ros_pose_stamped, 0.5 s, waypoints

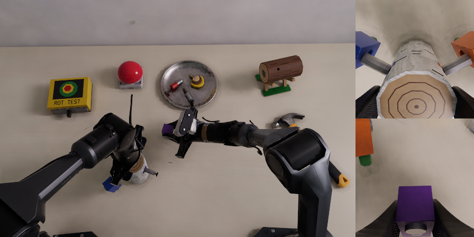R 347 29 49, 26 82 -52, 95 -30 0, 28. L 228 129 115, -1 0 -100, 93 -36 0, 70. Camera 1 1 876, 43 0 -90, -2 -100 0
right_pose: {position: {x: 0.3466, y: 0.0288, z: 0.0488}, orientation: {x: -0.702, y: -0.515, z: -0.397, w: 0.289}}
right_gripper: {position: 0.0280}
left_pose: {position: {x: 0.2281, y: 0.1288, z: 0.1145}, orientation: {x: -0.825, y: -0.566, z: 0.003, w: 0.000}}
left_gripper: {position: 0.0700}

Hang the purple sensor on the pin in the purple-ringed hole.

right_pose: {position: {x: 0.3318, y: 0.0293, z: 0.0659}, orientation: {x: -0.700, y: -0.514, z: -0.396, w: 0.300}}
right_gripper: {position: 0.0169}
left_gripper: {position: 0.0495}
